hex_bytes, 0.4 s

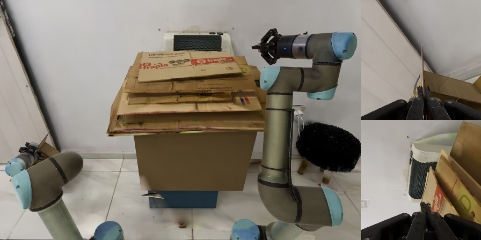R 296 266 895, -55 26 80, 14 97 -21, 1. L -826 897 997, -28 41 87, 84 55 1, 4. Camera 1213, 0 56 83, 100 -1 0

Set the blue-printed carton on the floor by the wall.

800800800800800800FFD8337DB7E581B817814FED
